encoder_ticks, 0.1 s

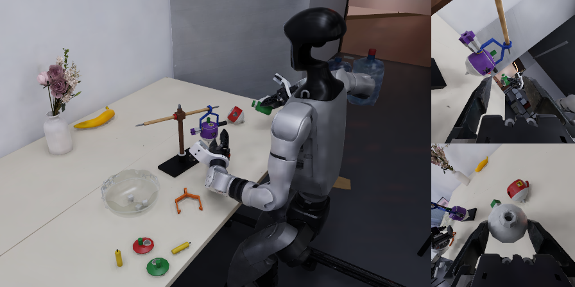R joints 28 -66 -25 -14 99 35 7, 253 -272 106, 78 31 -54, -3 -85 -53, 60. L joints -8 17 -6 5 -64 32 -51, 271 28 121, 47 -83 30, -60 -5 80, 53. Camera -264 889 718, 46 -72 -52, -84 -54 0
2361,1295,1765,1889,3173,2448,2129,60,1958,2245,1985,2103,1321,2414,1462,53

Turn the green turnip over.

2406,1361,1732,1819,3214,2449,2181,45,1941,2245,1935,2104,1417,2326,1382,60
